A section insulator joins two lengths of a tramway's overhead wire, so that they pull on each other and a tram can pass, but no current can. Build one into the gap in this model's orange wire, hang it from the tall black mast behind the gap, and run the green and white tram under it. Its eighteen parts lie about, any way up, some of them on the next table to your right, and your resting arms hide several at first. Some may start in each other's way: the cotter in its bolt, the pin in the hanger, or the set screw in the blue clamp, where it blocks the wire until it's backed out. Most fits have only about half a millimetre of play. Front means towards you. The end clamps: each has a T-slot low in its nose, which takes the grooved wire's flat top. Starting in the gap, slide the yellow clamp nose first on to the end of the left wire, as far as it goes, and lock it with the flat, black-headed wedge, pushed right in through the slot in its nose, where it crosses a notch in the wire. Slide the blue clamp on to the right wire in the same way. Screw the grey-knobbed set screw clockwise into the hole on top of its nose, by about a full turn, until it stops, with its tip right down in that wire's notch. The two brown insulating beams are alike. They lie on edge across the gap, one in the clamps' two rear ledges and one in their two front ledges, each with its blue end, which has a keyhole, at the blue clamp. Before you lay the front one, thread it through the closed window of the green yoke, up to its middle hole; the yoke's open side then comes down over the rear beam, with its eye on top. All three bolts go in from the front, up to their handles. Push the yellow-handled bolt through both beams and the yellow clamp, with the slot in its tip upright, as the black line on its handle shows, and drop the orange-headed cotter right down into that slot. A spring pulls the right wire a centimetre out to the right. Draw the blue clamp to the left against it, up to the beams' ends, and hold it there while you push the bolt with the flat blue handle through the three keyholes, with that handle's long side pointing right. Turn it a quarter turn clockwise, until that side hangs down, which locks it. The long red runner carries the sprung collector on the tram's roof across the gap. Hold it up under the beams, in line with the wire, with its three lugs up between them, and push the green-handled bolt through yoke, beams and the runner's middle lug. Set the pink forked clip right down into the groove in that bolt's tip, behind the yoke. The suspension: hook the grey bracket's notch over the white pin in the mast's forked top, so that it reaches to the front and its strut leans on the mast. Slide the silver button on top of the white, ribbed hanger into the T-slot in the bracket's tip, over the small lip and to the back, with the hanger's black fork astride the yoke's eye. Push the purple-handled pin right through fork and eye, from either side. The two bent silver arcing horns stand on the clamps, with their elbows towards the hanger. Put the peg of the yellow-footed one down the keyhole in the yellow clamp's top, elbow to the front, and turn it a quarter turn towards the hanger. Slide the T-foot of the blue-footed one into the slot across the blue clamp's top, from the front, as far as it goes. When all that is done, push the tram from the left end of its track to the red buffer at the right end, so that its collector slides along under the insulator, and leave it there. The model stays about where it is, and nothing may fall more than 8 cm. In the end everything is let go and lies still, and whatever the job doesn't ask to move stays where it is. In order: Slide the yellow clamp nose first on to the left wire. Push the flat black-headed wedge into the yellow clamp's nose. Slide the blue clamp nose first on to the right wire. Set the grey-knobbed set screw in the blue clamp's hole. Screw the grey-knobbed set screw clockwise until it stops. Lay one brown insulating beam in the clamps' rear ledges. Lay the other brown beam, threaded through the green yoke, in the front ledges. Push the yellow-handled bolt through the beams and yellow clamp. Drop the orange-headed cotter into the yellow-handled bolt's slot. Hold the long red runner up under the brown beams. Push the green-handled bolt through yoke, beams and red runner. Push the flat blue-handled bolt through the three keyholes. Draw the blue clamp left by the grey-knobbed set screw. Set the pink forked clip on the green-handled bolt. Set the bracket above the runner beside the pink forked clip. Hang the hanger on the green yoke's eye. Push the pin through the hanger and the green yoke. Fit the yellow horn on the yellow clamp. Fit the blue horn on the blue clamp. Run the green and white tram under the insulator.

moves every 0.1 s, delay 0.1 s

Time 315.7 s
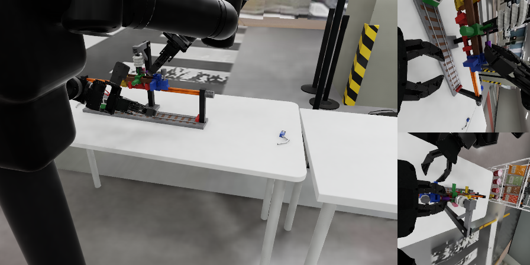C531 R452588521439571534528480594014e514523417 L457620501558550564574500433044e341564434

R498500500
R498500500
R498500499
hold
hold
